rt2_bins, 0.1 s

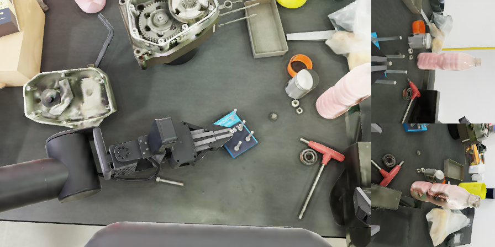R 256 -322 143, 78 24 -58, 28 -96 -3, 107. L 344 -54 54, 33 -92 -21, -94 -34 0, 5. Camera 148 14 778, 29 2 -96, 5 -100 0

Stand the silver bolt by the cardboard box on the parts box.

0 128 128 128 128 128 128 0 128 128 128 128 128 128 212
